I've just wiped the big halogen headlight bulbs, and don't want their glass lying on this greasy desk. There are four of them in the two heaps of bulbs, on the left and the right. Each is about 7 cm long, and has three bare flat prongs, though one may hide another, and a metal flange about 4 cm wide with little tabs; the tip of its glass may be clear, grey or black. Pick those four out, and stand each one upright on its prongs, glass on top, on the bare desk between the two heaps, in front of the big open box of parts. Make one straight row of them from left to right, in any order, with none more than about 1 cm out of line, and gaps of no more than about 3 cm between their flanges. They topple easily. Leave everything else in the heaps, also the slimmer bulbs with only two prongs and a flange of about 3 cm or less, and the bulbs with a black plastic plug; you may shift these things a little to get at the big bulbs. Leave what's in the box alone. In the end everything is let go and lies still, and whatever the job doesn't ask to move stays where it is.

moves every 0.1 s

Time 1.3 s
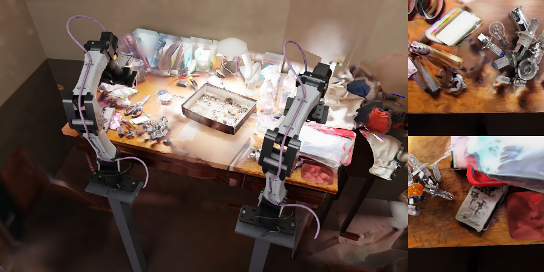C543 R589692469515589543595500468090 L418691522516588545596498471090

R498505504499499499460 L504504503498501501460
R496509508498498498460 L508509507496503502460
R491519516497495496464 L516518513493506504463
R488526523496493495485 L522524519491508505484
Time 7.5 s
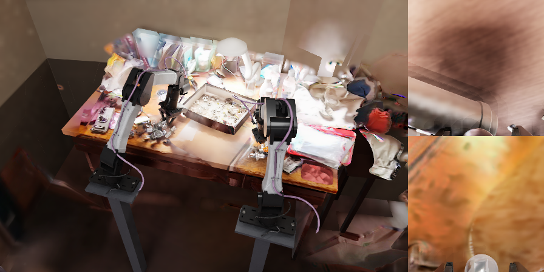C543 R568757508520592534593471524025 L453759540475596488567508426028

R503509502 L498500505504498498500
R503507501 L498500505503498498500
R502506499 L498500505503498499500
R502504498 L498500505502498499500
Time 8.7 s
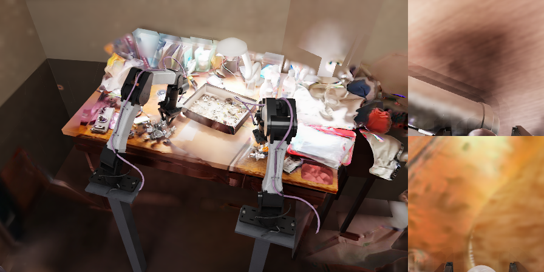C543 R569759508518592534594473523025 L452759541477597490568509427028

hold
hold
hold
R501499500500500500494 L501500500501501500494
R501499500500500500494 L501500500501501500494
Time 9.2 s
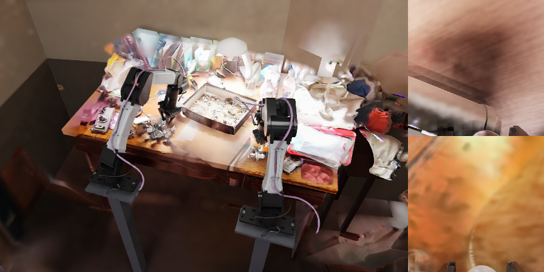C543 R569759508518592534594473523022 L452759542476597491568510428024

R500499500500500500488 L501499499500501500488
R500499500500500500489 L501499498499501500488
R500500500500500500491 L501499497499501500490
R500499500500500500492 L501499497498501500491
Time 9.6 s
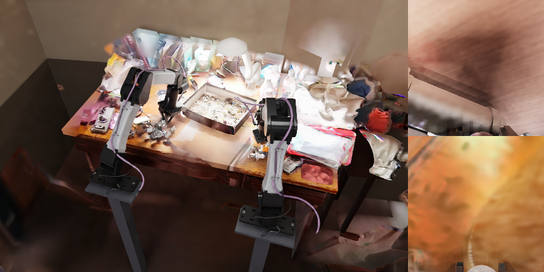C543 R569759508518592534594473523016 L452759543476597493568511428017

R500499500500500500495 L501499497499500500494
R500499500500500500504 L501499497499500500494
L501499497499500500504
L501499497
R500497500 L500497497
R500495500 L500496497
R500485501 L500489497
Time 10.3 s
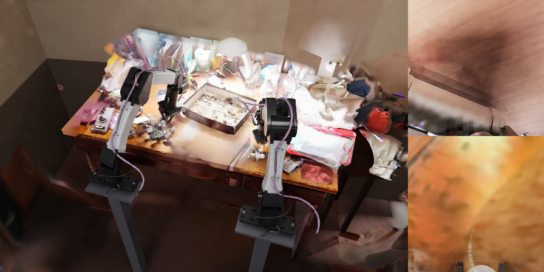C543 R569759508518592534594474523016 L452759543476597492568511428017

R500475501 L500481497
R500462501 L500472497
R500449503 L501464500
R500449503504500500500 L500465500
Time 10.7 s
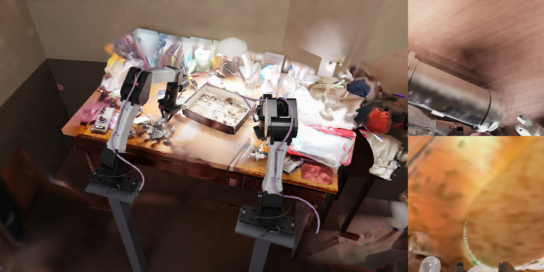C543 R569752508518593532594474524016 L452755543476597491568510428017

R500457502503500500500 L499468498
R500473499 L498476496
R500484498 L499481497
R500488499 L499484499
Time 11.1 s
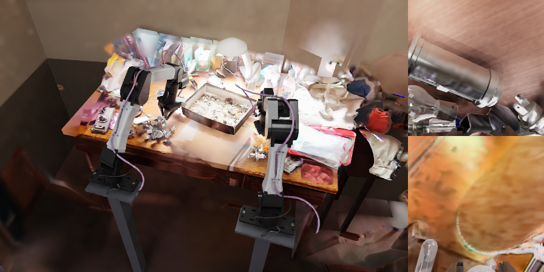C543 R569747507517593532594474524016 L452752542476596490568510427017

R500487502 L500485500
R501486504503500499500 L501485501
R501486505504500499500 L501485501
R501488505504500499500 L501486502
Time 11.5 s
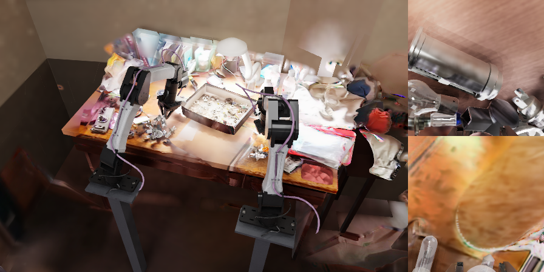C543 R569745508517593533594474524016 L452750542476597491568510428017

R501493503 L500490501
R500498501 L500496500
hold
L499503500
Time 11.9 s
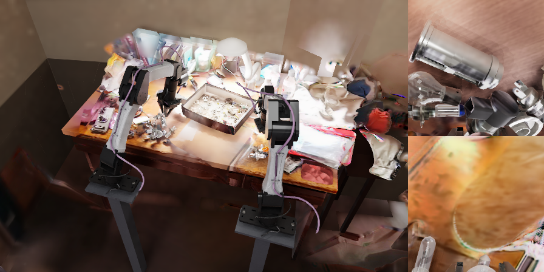C543 R569743508518592534594474523016 L452747542477597492568510428017

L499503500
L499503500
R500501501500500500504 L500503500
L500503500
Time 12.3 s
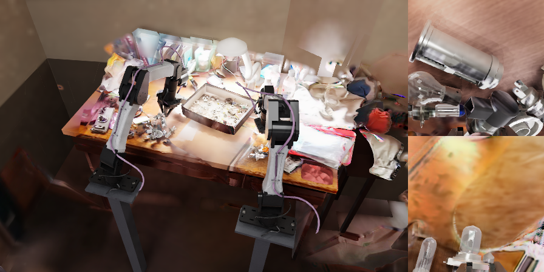C543 R569743508518592534594474523006 L452747542477597492568510428017

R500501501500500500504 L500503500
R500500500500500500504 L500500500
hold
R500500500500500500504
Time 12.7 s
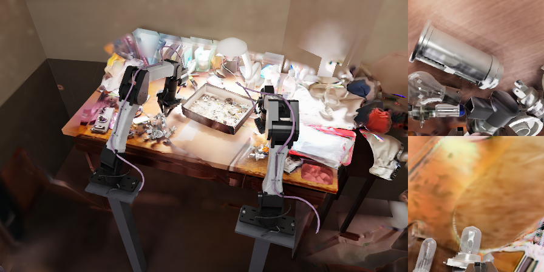C543 R569743508518592534594474523000 L452747542477597492568510428017

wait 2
R500497495500501501534 L502498500502500498500
R500494491500503503534 L504496499504500497500
R501490482499506506521 L510490497509499493500
R502488474497510510500 L515484496515499489500
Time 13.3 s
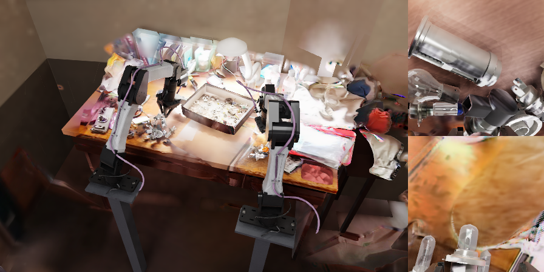C543 R570740507517592536594474521034 L452747540478597494569511428017

R505495470494514514500 L524480496520498484500
R505504470490515517500 L531479498523498481500
R504516475488515517500 L536484500524498480500
R502520482488514517500 L538489502524497479500
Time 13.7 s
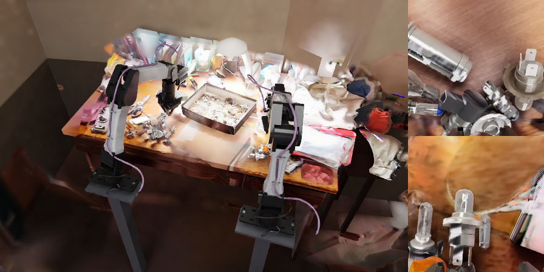C543 R573738501510595530599487508034 L457741536491599512570515431017

R499521489490511514500 L540493502524497479500
R497523491490508512500 L541493503524497478500
R495519492492505509500 L543492503525497476500
R495513494494503506500 L544491504526497476500
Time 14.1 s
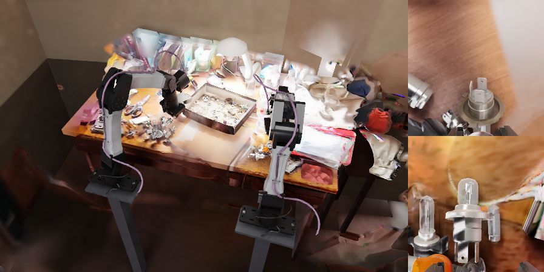C543 R574742500504597525600496501034 L466741530507596529573515433017

R496509495495502504500 L545490504526497475500
R497508495496502504500 L545490506527496475500
R497508495496502503500 L544489506528496474500
R497509495496501503500 L543487506528495474500
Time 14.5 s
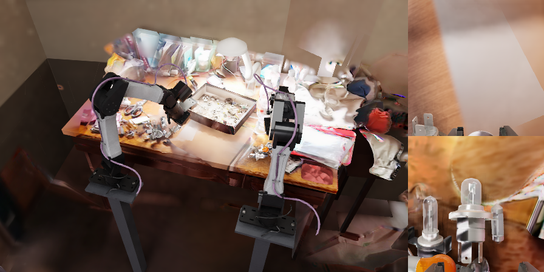C543 R574743500503597524600497500034 L476744525523586545575514436017

R498508495496501503500 L542485506528495473500
R498506496497501502500 L541482506528495471500
R499503498 L539480505528494470500
L538478504528494469500
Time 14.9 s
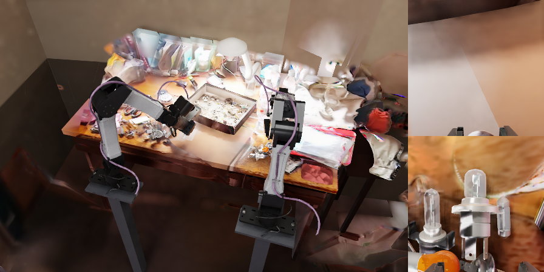C543 R573745499501598521600499499034 L485747521536571561578513438016

L537477504528494469500
L534480502527494469500
L528483501526494469500
L524481500526494469500
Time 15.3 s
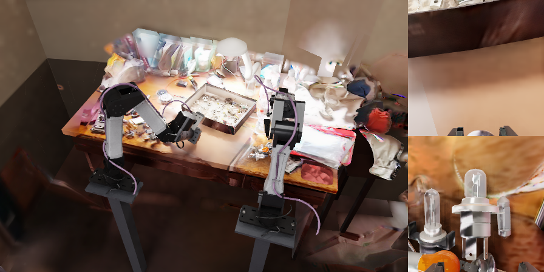C543 R573745498501598521600499499034 L494750519547549573580511441016

L518480501523494470500
L512481501520495472500
L505483501514496479500
L501489501510497485500
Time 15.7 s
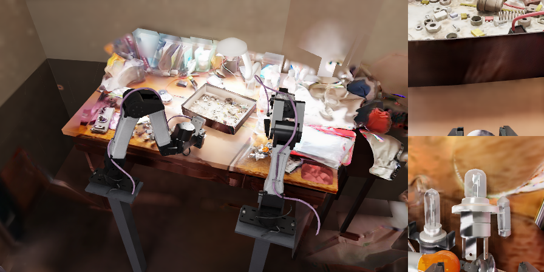C543 R573745498501598521600499499034 L499750518552529581583504445016

L498494500507498490500
L498497499506498492500
L497499499505499494500
L497502498504499496500
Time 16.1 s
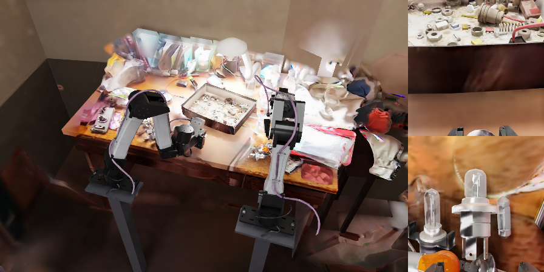C543 R573745498501598521600499499034 L499750519552522582584500446016

L497505498503499497500
L496507498502500498500
L496508498
L496509498
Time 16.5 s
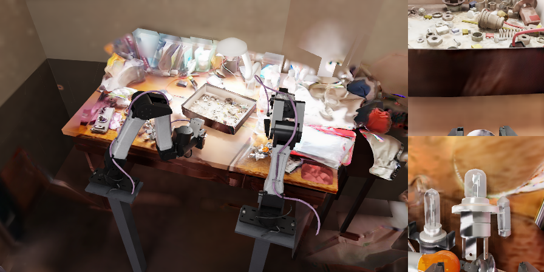C543 R573745498501598521600499499034 L499750519553519583585498447016

L496509498
L496509498
L496509498
L496509498
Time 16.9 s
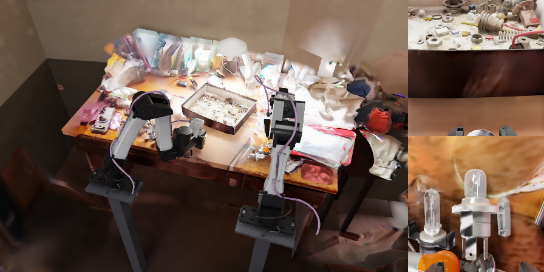C543 R573745498501598521600499499034 L499750519553518583585498447016

L496509498
L496509498500500503500
L496509498500500504500
L496509498499500504500
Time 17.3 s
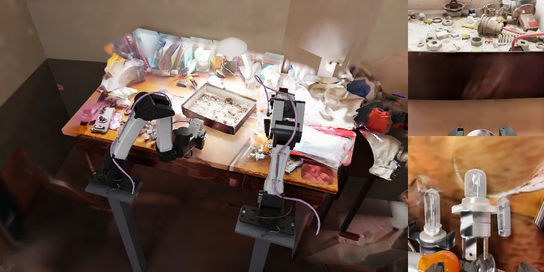C543 R573745498501598521600499499034 L499750519553515583584497447016

L497509498499500504500
L497509498499500504500
L498508498499500504500
L498508498498500504500
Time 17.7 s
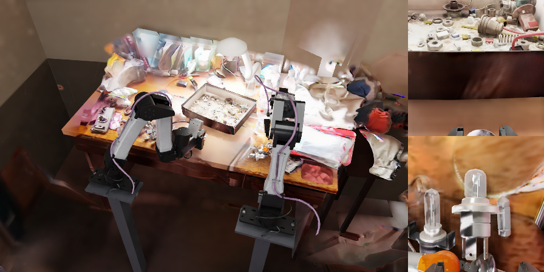C543 R573745499501598521600499499034 L499750519553515583584497446016

L498508499498500504500
L498507499499500503500
L499506499499500503500
L499506499499500503500
L499506499499500503500
L499506499499500503500
L499506499
L499506499
L499506499
L499506499
L499506499
L499501499
L499495499
L499496499
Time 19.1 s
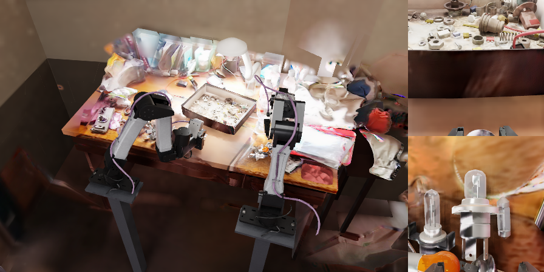C543 R573745499501598521600499499034 L499750519553516583585499447016

L500495500
L501496501
L501495501
L501495501
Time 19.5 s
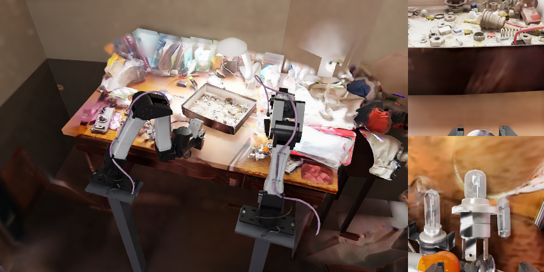C543 R573745499501598521600499499034 L498750518552518583585500447016

L501495501
L501496501
L501496501
L501496501
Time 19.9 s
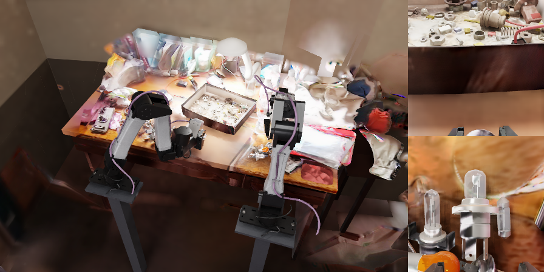C543 R573745499501598521600499499034 L498750518552519583585501447016

L501496501
L500496501
L500496501
L501496501
R501501500499500502494 L501496500
R501502500498501504494 L501496500
R502505499496502511500 L501496501
R502509497493504517500 L501496501
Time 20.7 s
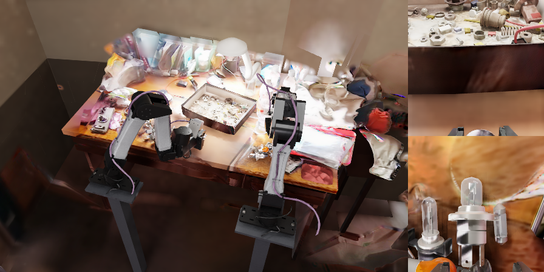C543 R575745500498598521600503496029 L498750518552519583585501447016

R502512494491505522500 L501496500
R498513493489505525500 L501496500
R493514492490504526500 L501496500
R490515493490503526500 L500497501
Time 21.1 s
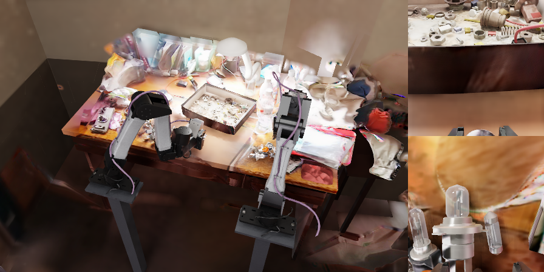C543 R579749501480597515597522488029 L498750518552519583585501447016

R485518492492502522500 L501498500
R482519493494501517500 L501498500
R482516493496500512500 L501498500
R484514494497500509500 L500498501
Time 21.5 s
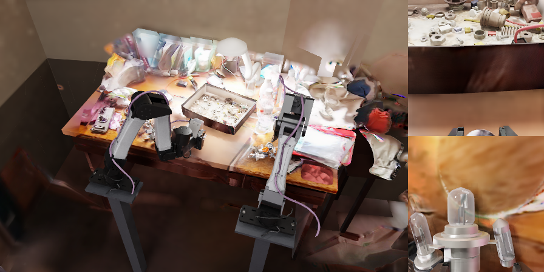C543 R577753501469594512593533484029 L498750518552519583585501447016

R486515494497500507500 L500498500
R486517493497500506500 L501498500
R486517493497500505500 L501498500
R485516494497499505500 L500498501
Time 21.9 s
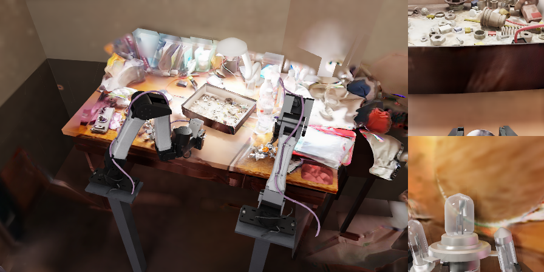C543 R576756501467594512593534484029 L498750518552519583585501447016

R485515495497499505500 L500498501
R485515495497499505500 L501498500
R486515493496500504500 L501498500
R486515491496499504500 L501498500
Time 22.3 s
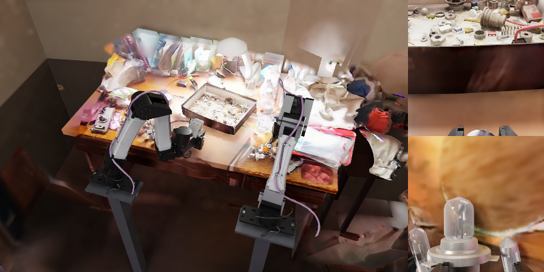C543 R576757502466593513592535485029 L498750518552519583585501447016

R487515490495499504500 L500498500
R487514489495499503500
R488515489494499503500
R488515488494499503500
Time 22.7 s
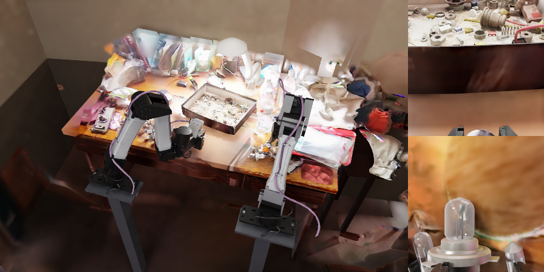C543 R575757503465593514592537485029 L498750518552519583585501447016

R489514488494499502500
R491514488494499502500
R491514488494499502500
R491514488494499502500
R491514488494499502500
R491514488494499501500
R491514487494499501500
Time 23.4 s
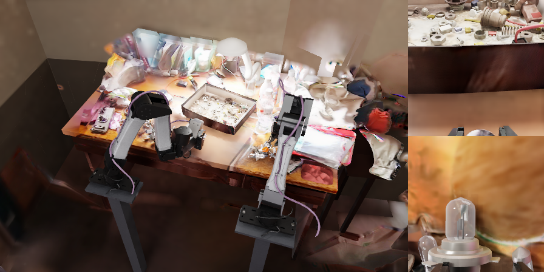C543 R574757503464592516591539485029 L498750518552519583585501447016

R493513487493499501500
R493513487493498500500
R493513487493498500500
R493513487493498500500
R493513487493499501500
R493513487493499500500
R493513487493499500500
R493513487493498500500
R493513487493498500500
R493513487493498500500
R498503493493499500500
R502494498493499500500
R504485497493498499500
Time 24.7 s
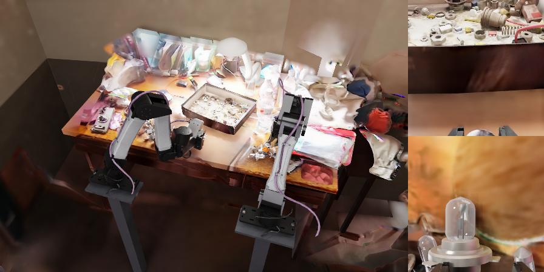C543 R574757504464592513591538484029 L498750518552519583585501447016

R507476496495498498500
R503468493497497494500
R500462493499496491500
R498464493500496489500
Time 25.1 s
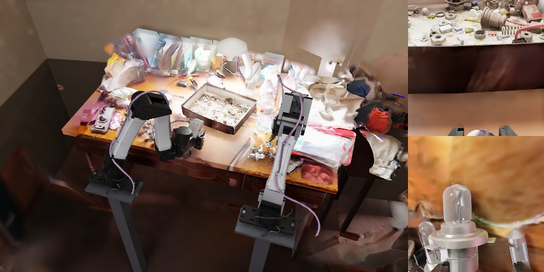C543 R575754502468594506593533484029 L498750518552519583585501447016

R497462496503496489500
R500466500504498492500
R503473500504500495500
R504479500503501497500
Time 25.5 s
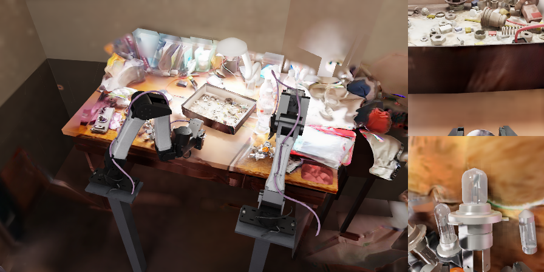C543 R574749502474596506596527488029 L498750518552519583585501447016

R504480500503501498500
R503480501503501498500
R503480501503501498500
R503481502503501498500
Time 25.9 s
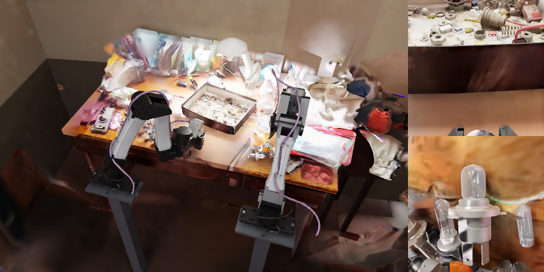C543 R574747502475597507596526487029 L498750518552519583585501447016

R502486502503500499500
R501494501
hold
R500503499
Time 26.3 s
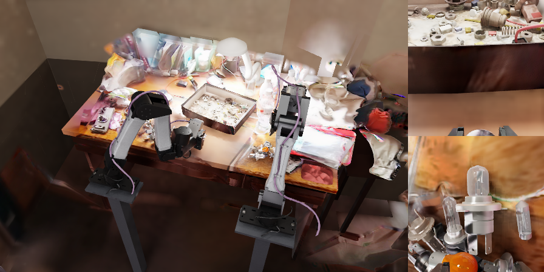C543 R574744502476597509596525488029 L498750518552519583585501447016

R500503499
R501503500
R500503500
R500503500
R500503500
R500503500
R499503500
R499502500
R500505499500501503505
R500507497500501506505
R500511495501503512500
R500516492501504517500
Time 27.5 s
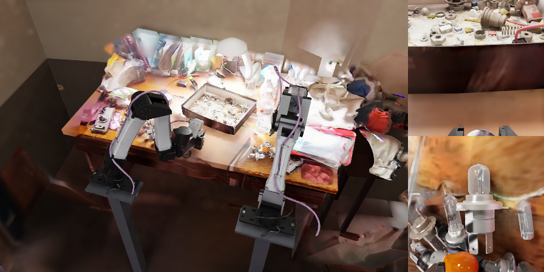C543 R575745501471595510594530486033 L498750518552519583585501447016

R499516493501503517500
R496514496502502515500
R492512500502500511500
R490511501502499507500
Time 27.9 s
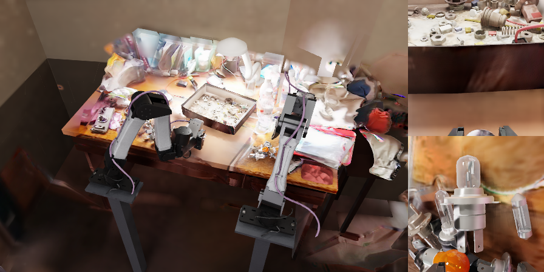C543 R576748499461591512590541482033 L498750518552519583585501447016

R488516503501499505500
R486522503500499504500
R485525504500499503500
R484524505
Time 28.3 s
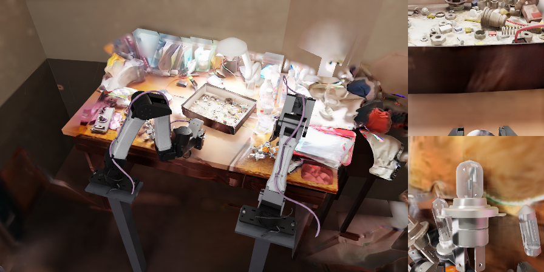C543 R574753500460591512589542483033 L498750518552519583585501447016

R486520505
R489515505
R490513504
R490513502
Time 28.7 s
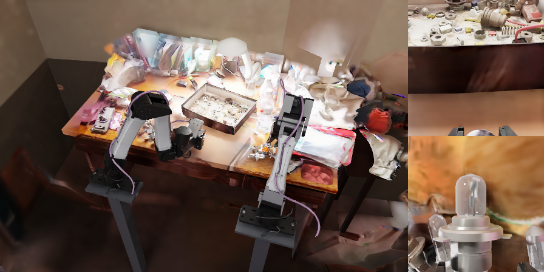C543 R573756501460591513589542484033 L498750518552519583585501447016

R489514501499500503500
R489514501499500503500
R489514501499500503500
R489513501499500503500
